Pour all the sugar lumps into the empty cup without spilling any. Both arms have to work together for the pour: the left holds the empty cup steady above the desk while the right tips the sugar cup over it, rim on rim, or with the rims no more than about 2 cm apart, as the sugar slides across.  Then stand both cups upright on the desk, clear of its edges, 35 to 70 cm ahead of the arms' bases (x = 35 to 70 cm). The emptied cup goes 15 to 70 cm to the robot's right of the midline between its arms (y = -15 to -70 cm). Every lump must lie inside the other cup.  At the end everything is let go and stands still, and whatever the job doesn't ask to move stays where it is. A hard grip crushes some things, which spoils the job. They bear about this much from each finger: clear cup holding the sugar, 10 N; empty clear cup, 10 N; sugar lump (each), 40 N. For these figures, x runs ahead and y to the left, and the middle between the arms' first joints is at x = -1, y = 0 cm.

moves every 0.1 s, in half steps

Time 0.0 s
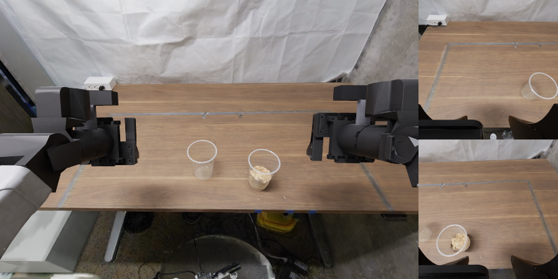C547 R571601329501566575600501498074 L447602328502566575600498499074

R492514499504498500500 L514514502503502499500
R481528498506496501500 L528528501507506499500
R469550495513494501500 L545548502512508499500
R459566493514492502500 L561568501512512497500
R466556498513494501500 L550556505512508497500
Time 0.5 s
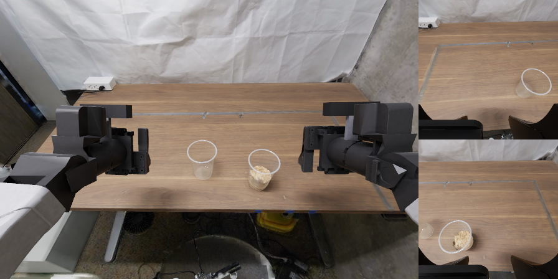C547 R567609327497563578600501503074 L455609327508563577600498492074

R469550506516494503500 L547552512515506496500
R468544512523496503500 L549546518521506496500
R464554508524494504500 L556552516524506495500
R461560504523494503500 L559558515522508495500
R461558509524494504500 L557556519524508495500
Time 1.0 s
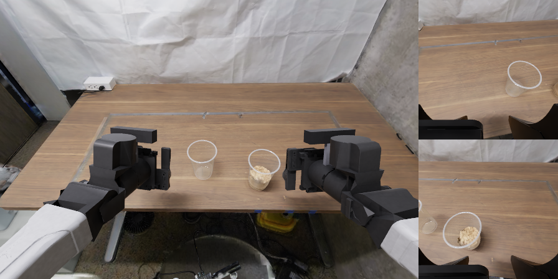C547 R559622326491556582600502510074 L466621328516556582599497483074

R462554512526494505500 L556552523525508494500
R464552512528494506500 L558558528527508494500
R463550514531492505500 L558564528525508494500
R465548515532492506500 L556564527525508494500
R466552518531492505500 L554560531527510493500
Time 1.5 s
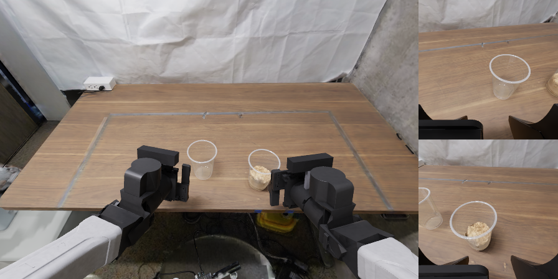C547 R552636326484545588599502517074 L478635331525546586596498474074

R468552518531492505500 L553552534530512491500
R471544520532490506500 L548546535530512491500
R479520517530492507500 L537524525527510494500
R483504519531492505500 L532512525527510494500
R482492520531492505500 L529506524527512494500
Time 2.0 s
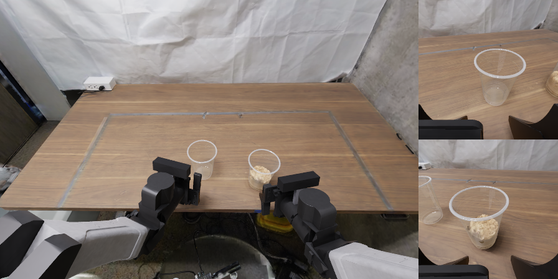C547 R548647328480534592598502521074 L485644336531534589595498468074

R482500516527490503500 L526518520521512496500
R485508504519490502500 L519526511514512498500
R488504501516492503500 L515522505512510499500
R488496501514492502500 L511512500509508500500
R491498500513494501500 L507514499508506501500
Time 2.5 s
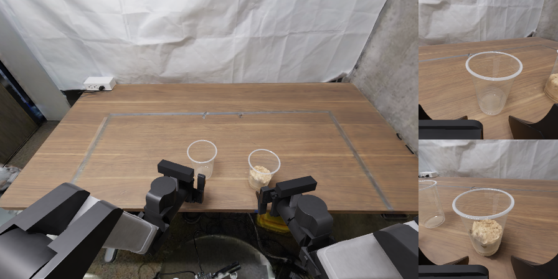C547 R546648330477525594597501524074 L489647340536525590593498464074

R493506497509492500500 L504520500505506502500
R494514493507492499500 L504528500504506502500
R495518491505492498500 L504532500503506503500
R495516491505494498500 L504526500503506503500
R497508492503494499500 L504516500503506503500
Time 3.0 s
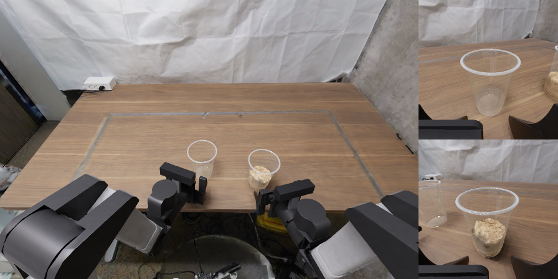C547 R545650331474521594596501526074 L490650341538522590592499461074

R497504492 L503510499
R498502490 L501508498
R500506489 L499512497
R502508490 L497516497
R502508490 L497516497
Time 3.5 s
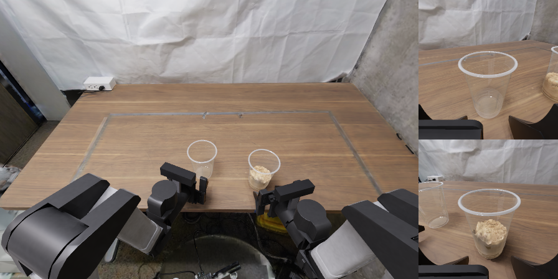C547 R545650331473520594596501528074 L491649341540520589591500459074

R502506490 L497516497
R502506495 L497510497
R502502496 L496506498
L496504498
L496504498
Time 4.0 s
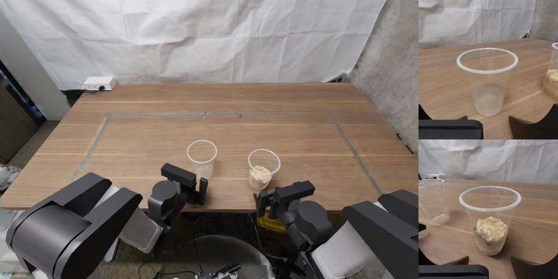C547 R545651330472521594596500529074 L490650341540521589591500459074

L499504497
L499504497
hold
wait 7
R499504506 L504502506
R499504513502502501500 L507504510
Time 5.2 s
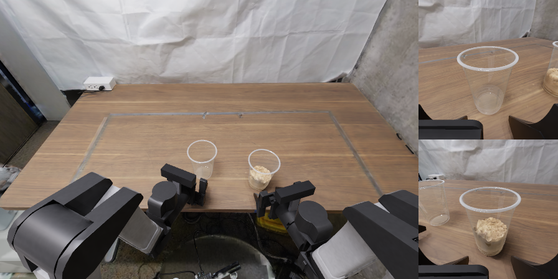C547 R545650330472521594596500529074 L490651341540522589591500459074

R497506523 L511504520503500499500
R493506534504500500500 L518498534
R489500550506500501500 L525490548509500495500
R485496553510500502500 L527484553511500494500
R485494544508500501500 L523484543509500495500
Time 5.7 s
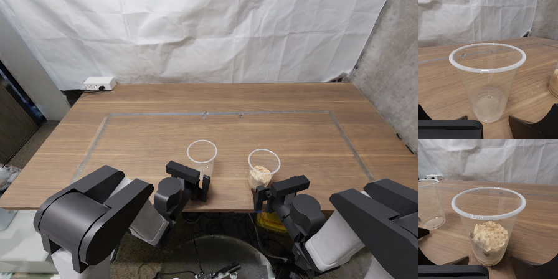C547 R544652336473520594596500528074 L493654346540521589591500459074

R488496536506500501500 L519484535506500496500
R488496532 L517484531506500496500
R489500530504500502500 L517488530506500496500
R490506526 L516492527
R492510518 L513492521
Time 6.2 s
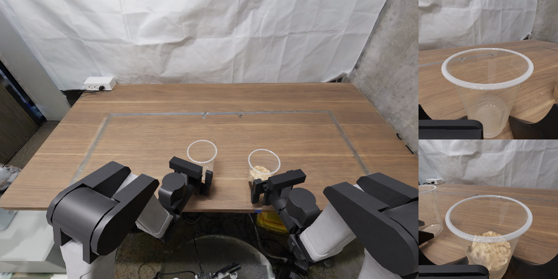C547 R542650341472516595596500528074 L495653351540518590591500459074

R492506518500500500500 L513486521
R491506520 L514486522
R491508520 L514490522
R493512516 L512496518
R496516509 L509504510
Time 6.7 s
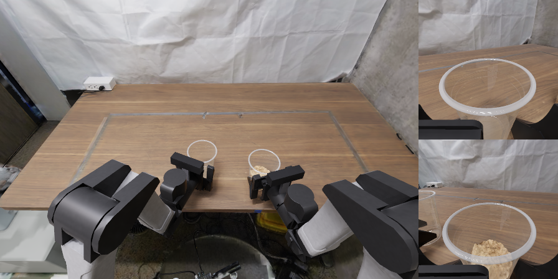C547 R541648344472514595596500528074 L496650354541515590591500459074

R496520505 L506508505
R497520503 L505510502
R497518503 L505506504
R497518503 L505506504
R497516503 L505504504
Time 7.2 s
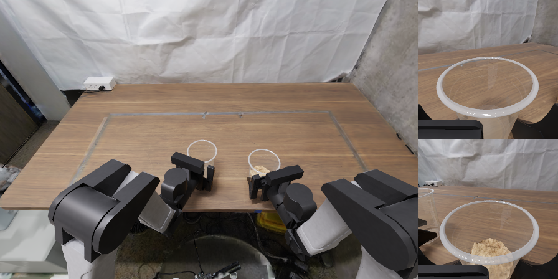C547 R541650344472515595596500528074 L496651354540516590591500459074

R498510504 L504502502
R499504502
hold
hold
hold
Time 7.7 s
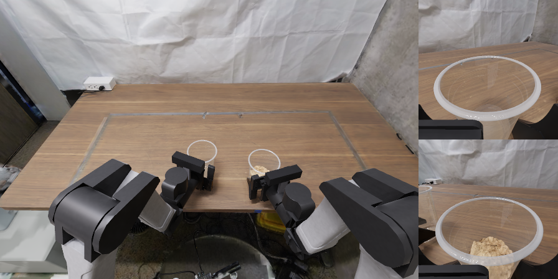C547 R541651344472517595596500528074 L496651354540517590591500459074

hold
R500498500502500501495 L501498503503500499495
R500498500502500501495 L501498503503500499495
R500498500502500501495 L499498502503500499495
R500498500502500501495
R500498500502500501495
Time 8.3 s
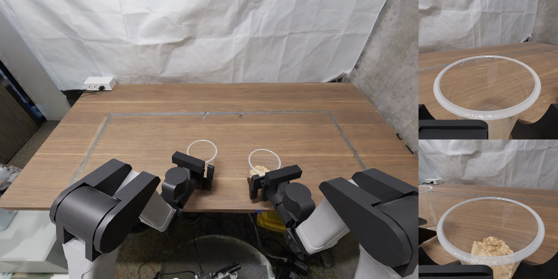C547 R541651344472516595596500528070 L496651354540517590591500459069

R500498500502500501495
R500498500502500501508 L501498498501500498495
L501498498500500500508
hold
hold
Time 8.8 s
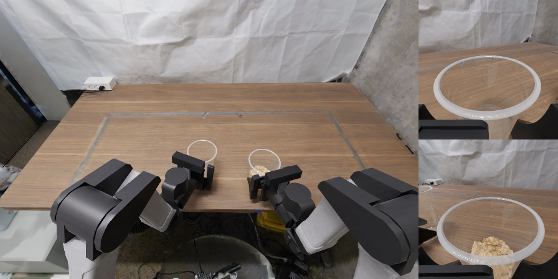C547 R541651344472516595596500528070 L496651354540517590591500459069

hold
R501492498 L500492500
R501486498 L500484500
R499470502 L500478500
R499456506 L498470499
R497440516506494492500 L498458499500502500500
R495430526512490483500 L498446499500506500500
R490422546519482473500 L499442497497512503500
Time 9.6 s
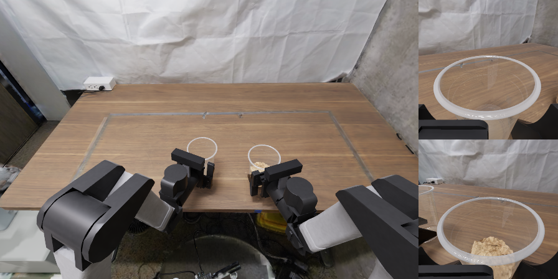C547 R541645346471517594595496530070 L497647354541517589591500458069

R489416559520476465500 L497446497493516506500
R492432547517480472500 L497462497493514506500
R491430549517480471500 L499468497493516506500
R488432552516478468500 L502474495492518508500
R488436552516480470500 L501476494492516508500
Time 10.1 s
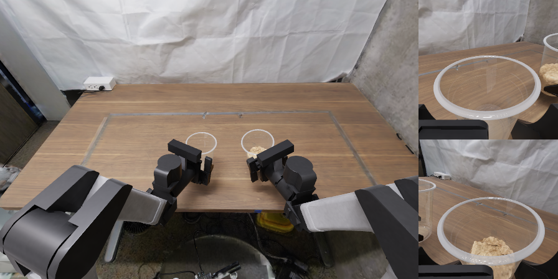C547 R539636356463516592589477540070 L496642353548522585587499451069

R486422562520478470500 L499466497495516506500
R485422563521478468500 L501464498497518507500
R487432558517478471500 L499466497497518507500
R485434563518478469500 L499468497497518507500
R484446565515478465500 L500470496496520509500
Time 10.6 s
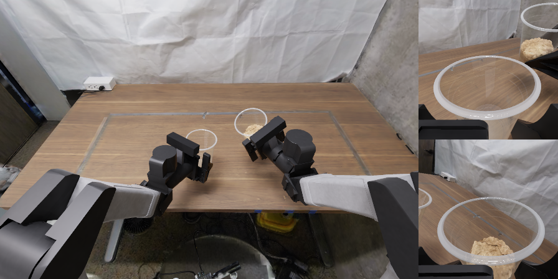C547 R537623368455512589579458545070 L496639353555527579582498443069

R486462557512480468500 L502472496497518507500
R483458558513478466500 L502472496497520507500
R482454560514476463500 L502472496497520507500
R486458551514480469500 L500474496498518505500
R484454545516478468500 L501472498498518505500
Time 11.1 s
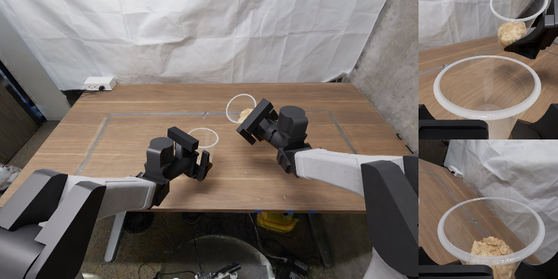C547 R533617380448515584563441550070 L496639353562532572577497436069

R483460538515478467500 L503472499499518506500
R483464538514480469500 L503472499499518506500
R484464532516480470500 L504474502499518506500
R483468523515480472500 L503478499498518505500
R483470519514482473500 L502480501498516505500
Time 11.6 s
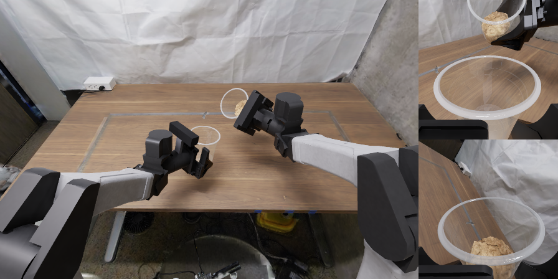C547 R530613387442519579547429552070 L497636353567535565570497429069

R484470517512484477500 L502484501498514505500
R483470510515484476500 L504490500498514505500
R480470506515482476500 L505494502496514505500
R481472503516484479500 L503498503496512505500
R482472501515484481500 L502502505495512506500
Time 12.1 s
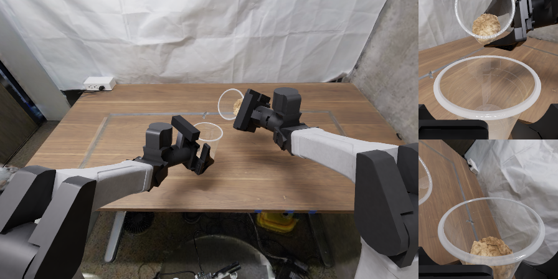C547 R529612388439524576533421551070 L498634354571537560565497424069

R479472497514484482500 L501506503495510506500
R481472498512486488500 L500506500496508505500
R484468502512490492500 L498506499496506505500
R486466502511492496500 L496504498498504504500
R488466503510494498500 L497502503
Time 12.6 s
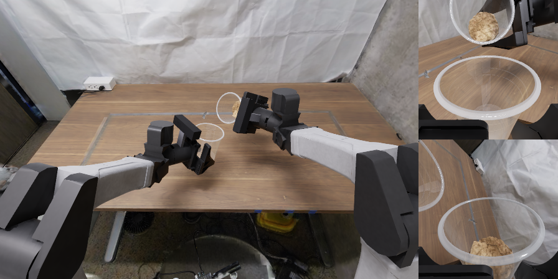C547 R528613387438526574526418551070 L499635354572539557563496422069

R488464503510494498500 L497498503
R488464503509494500500 L497498503
R490466502509496500500
R493476501506498501500
R498486499
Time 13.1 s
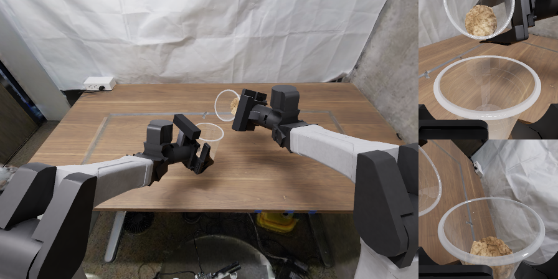C547 R527610388436525573524417550070 L498635354573540556562497422069

R501490498
R503490499
R503490499
R496486494504500500500
R490484487506500496500
R486480478510500493500
R480478471512500492500
R485474469516502488500
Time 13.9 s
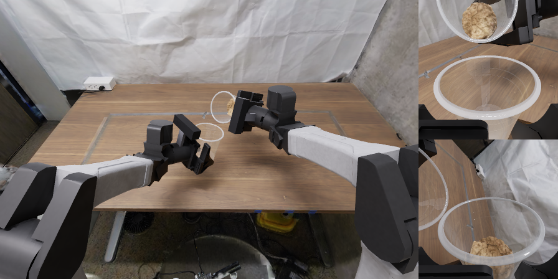C547 R523609385435525572521415548070 L498635354573540556562497422069

R490472474521504483500
R499472482525506478500
R508472488528506475500
R511474494531506474500
R514476498531506474500
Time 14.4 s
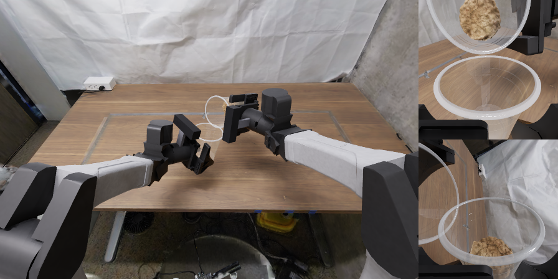C547 R520606382437524574508407537070 L498635354573540556562497422069

R512476497530506476500
R511474496530506476500
R510470493529506478500
R508466492529506480500
R508464492528506482500
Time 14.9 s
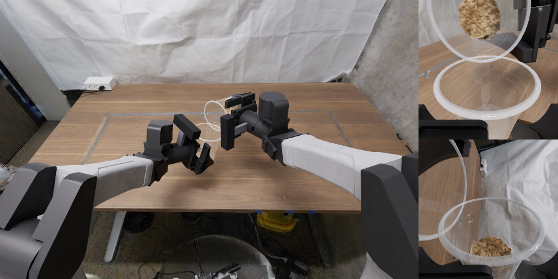C547 R520604382440522577495403524070 L498635354573540556562497422069

R508464492526506481500
R509468491525506483500
R509470491525506483500
R507472490523506482500
R507472490523504482500
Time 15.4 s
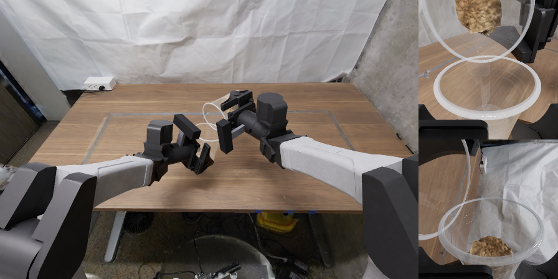C547 R519600381441519579485402513070 L498635354573540556562497422069

R506470487523504484500
R506470487523504484500
R506470487523506484500
R504470486523506484500
R504472486523506484500
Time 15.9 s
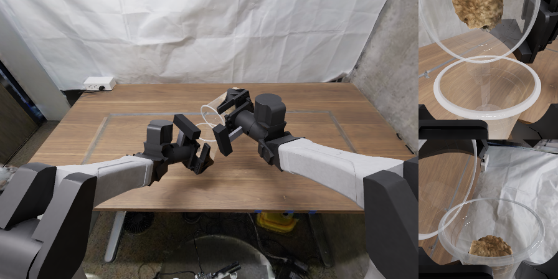C547 R517597380443517580474403502070 L498635354573540556562497422069

R505472485523506484500
R505470485524506485500
R505470485524506485500
R506472487523506484500
R506474487522504486500
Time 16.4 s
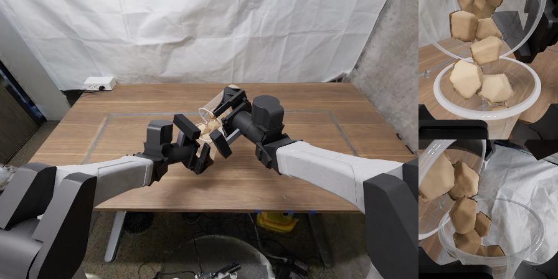C547 R516594379444513582465407492070 L498635354573540556562497422069

R509480489515504491500
R511490490509506495500
R510500491503506497500
R510508491
R510514493
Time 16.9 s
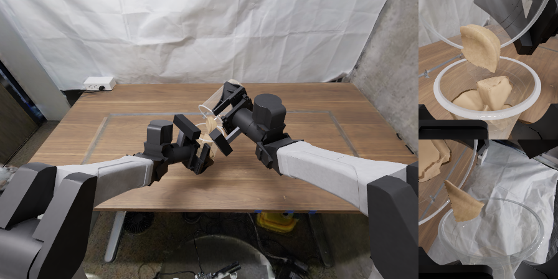C547 R515589378444508583462409484070 L498635354573540556562497422069

R510520493496504498500
R509522495495504498500
R505520498495502498500
R503512499
R502506501
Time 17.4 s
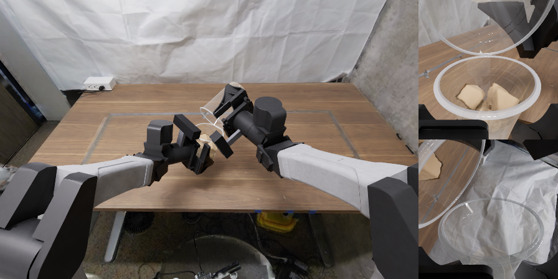C547 R516590377446509583462409485070 L498635354573540556562497422069

R500506500
R500506500
R500506500
R500506500
R500506500
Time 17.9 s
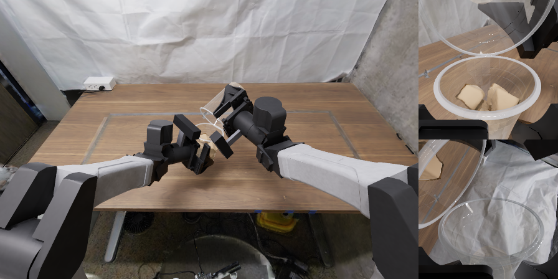C547 R516591377446510583461409486070 L498635354573540556562497422069

hold
hold
hold
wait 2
R507500503499502508500 L496502500
R515502507496504514500 L490504498
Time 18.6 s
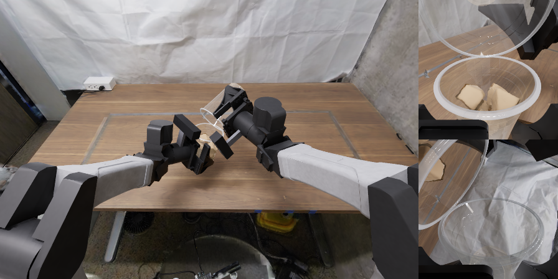C547 R517591377446511583461409487070 L498635354572540556562497422069

R526508510493508525500 L484508497501496498500
R536512514491510535500 L479512497503492499500
R553516519489514545500 L479516497503490497500
R562518523488516552500 L480518496503486497500
R565524522486516555500 L482510501504484495500
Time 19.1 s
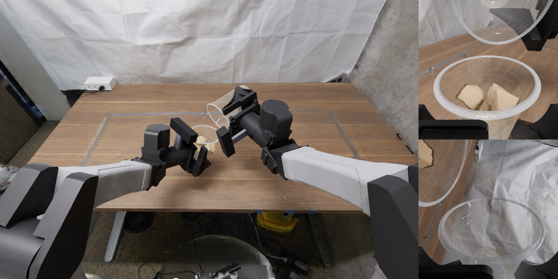C547 R524594379450507586479402496070 L496638354570539560565498424069

R564534520486516557500 L485506504507482494500
R562544519483516558500 L485500509509482495500
R563552517483516558500 L485500509509480495500
R563560517483516558500 L488502508507480494500
R565566516483516558500 L489504506507480494500
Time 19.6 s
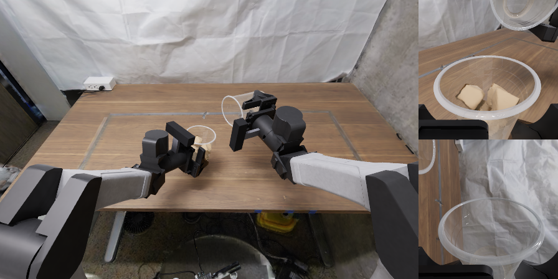C547 R536600380458501591511401506070 L493639356564535568573500432069

R564570513483516558500 L489504506506482496500
R563568511483516558500 L491506505506482496500
R560566507483516558500 L494508504506482496500
R558564506485516559500 L497512503504482495500
R555566505485516559500 L495516502504482495500
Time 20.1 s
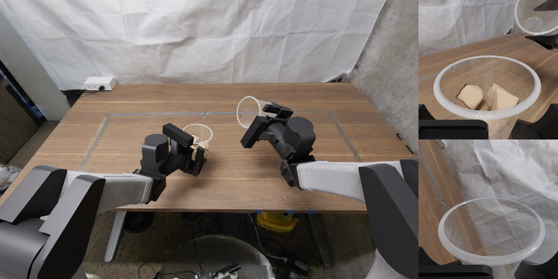C547 R548610380467500595542410514070 L491638358557530576580502439069

R554570502485516559500 L494518504504482495500
R550572500483516558500 L492518503504482495500
R548572500485516559500 L492516503504482495500
R545568498485516559500 L492514503504482495500
R543570497485516559500 L494512504504482495500
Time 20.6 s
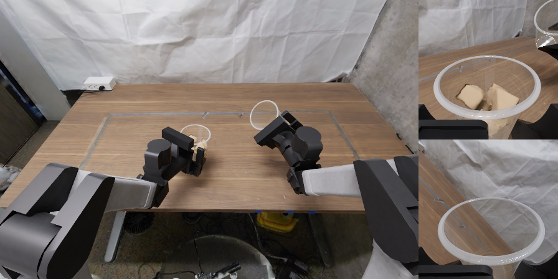C547 R558621379477501597569430517070 L490640359550527582585502447069

R537568495485516559500 L494512504504480495500
R534568493485518559500 L492514503504480495500
R527566493483518558500 L490516502504480495500
R525566494483518558500 L489516504504482495500
R521564492483518558500 L487518505504482495500
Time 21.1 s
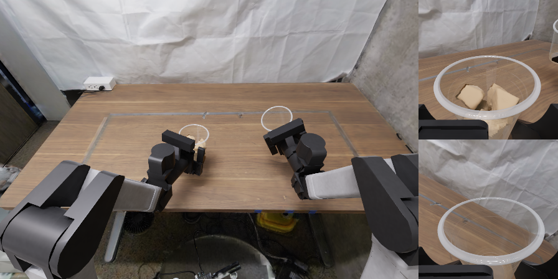C547 R563630377486506599589457515070 L489641361542523588590502456069

R519566491483518558500 L489516504507482494500
R511566490483518558500 L488516503507480494500
R505564489483518558500 L489518504505480494500
R500556491483516554500 L487520505504484495500
R498552490482516549500 L485522504504486495500
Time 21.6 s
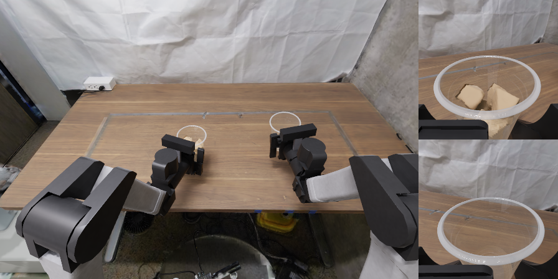C547 R564637375492511599599488509070 L487644364534519592594502465069

R502558495486512537500 L486522502503490497500
R507566494486510527500 L489520500501494498500
R508562497488506517500 L493514497
R508558497492506512500 L495518496
R509546500497506507500 L498522495
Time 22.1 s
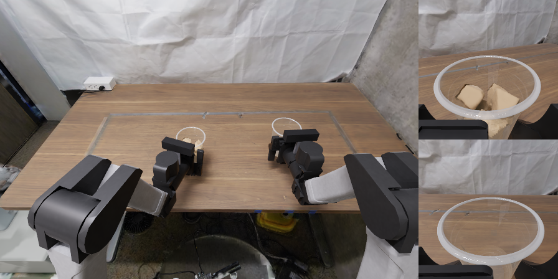C547 R564644374494516599600500506070 L486646364532518593594502467069

R506536501499504506500 L499524493
R505534502500504504500 L497524492
R505530502 L496520494
R505530502 L496520494
R505532502 L497524492
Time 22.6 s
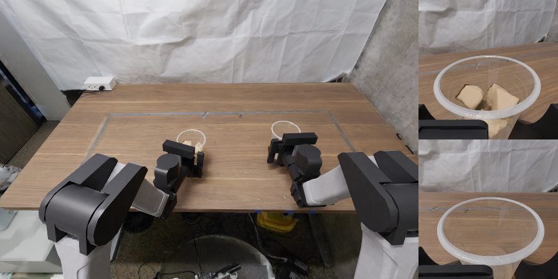C547 R564647373495516598600500505070 L486649365532518593594502467069

R505530502 L497522492
R505526502 L497516492
R505522502 L497512492
R505518502 L497508492
R505518502 L497510492
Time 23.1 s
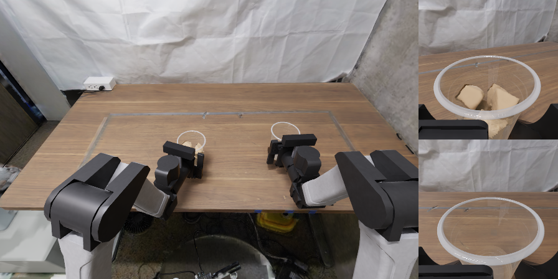C547 R564648374495516599600500505070 L486650365532518593594502467069

R505520502 L497512492
R506518501 L498512490
R504508502 L497512492
R504502502 L496508494
L497504497
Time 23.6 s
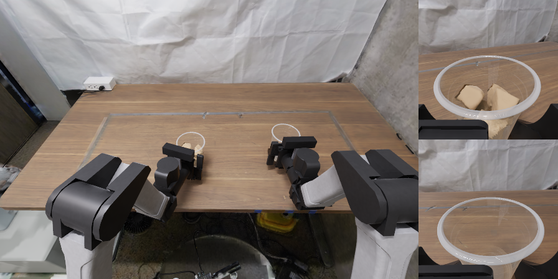C547 R565651374496516599600502504070 L486651364531518593595501468069

L499504497
L501504498
hold
hold
L498504499
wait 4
R500502500498500499514 L500502500500500500514
L500504500500500500506
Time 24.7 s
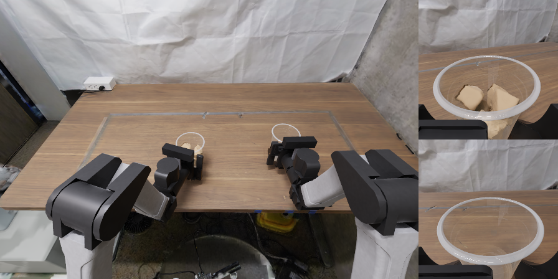C547 R565651374496516599600502504071 L486651364531517593595501468072

hold
L501504498
L499506497
L499506497
R500498496 L497506492
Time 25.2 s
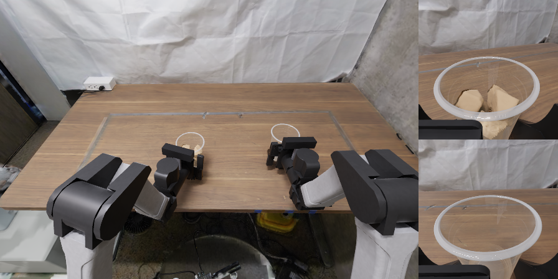C547 R565651373496517598600502504072 L486651364531517594595501468075

R500498489 L498508486
R500498476 L493506473497500501500
R502498461498500499500 L489502465496500500500
R502490442496500500500 L484490451495500502500
R501470433496500498500 L482474442493500501500
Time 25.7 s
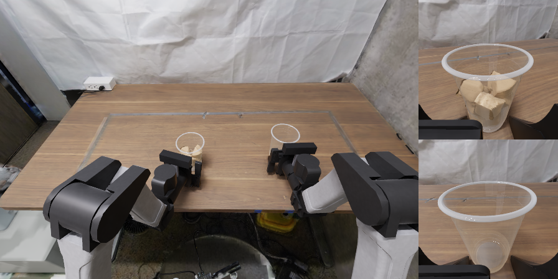C547 R565655367496522597600502504072 L483654357530521593595501469075

R502452431496500498500 L480464436492502503500
R501448439496498498500 L481456445492500503500
R499452449495498498500 L485456456493500501500
R498472464 L491472470493502501500
R498466460490498498500 L490466467489502504500
